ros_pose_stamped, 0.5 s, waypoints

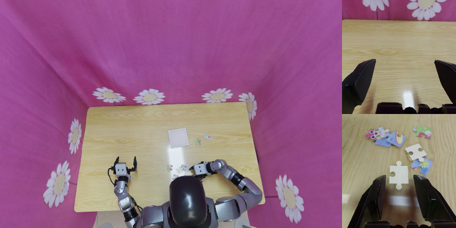R 175 -58 25, -8 77 -63, 100 9 -1, 37. L 271 278 99, 94 -9 -31, -9 -100 2, 82. Camera 53 55 1151, 39 -3 -92, -9 -100 -1
right_pose: {position: {x: 0.1749, y: -0.0584, z: 0.0254}, orientation: {x: -0.610, y: -0.666, z: -0.286, w: 0.320}}
right_gripper: {position: 0.0368}
left_pose: {position: {x: 0.2712, y: 0.2783, z: 0.0995}, orientation: {x: 0.810, y: -0.033, z: 0.585, w: 0.034}}
left_gripper: {position: 0.0818}

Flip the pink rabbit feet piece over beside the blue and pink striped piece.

right_pose: {position: {x: 0.1735, y: -0.0601, z: 0.0054}, orientation: {x: -0.596, y: -0.650, z: -0.313, w: 0.352}}
right_gripper: {position: 0.0359}
left_pose: {position: {x: 0.2714, y: 0.2782, z: 0.0994}, orientation: {x: 0.810, y: -0.032, z: 0.585, w: 0.034}}
